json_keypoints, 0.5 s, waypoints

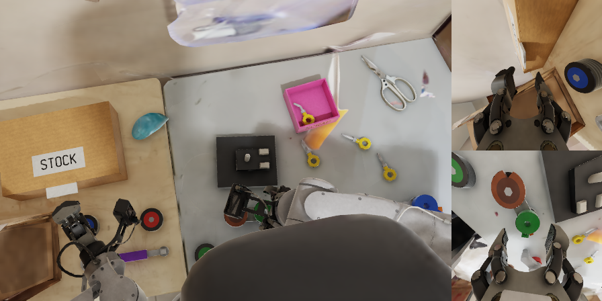R 267 -78 63, 12 22 -97, 89 -46 0, 79. L 333 369 105, 83 48 -28, -31 -2 -95, 36. Camera 183 36 1088, 23 -4 -97, -16 -99 0
{"right": {"points": [252.2, -104.5, 179.0, 222.3, -54.8, 62.8, 310.7, -100.4, 63.0]}, "left": {"points": [234.1, 310.9, 139.4, 324.6, 368.5, 78.5, 342.2, 369.7, 132.0]}}

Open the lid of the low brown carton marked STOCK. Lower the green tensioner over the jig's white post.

{"right": {"points": [252.0, -103.6, 153.0, 221.4, -53.8, 36.8, 310.6, -99.7, 36.9]}, "left": {"points": [273.8, 312.6, 129.6, 364.2, 370.6, 69.2, 381.9, 371.4, 122.6]}}
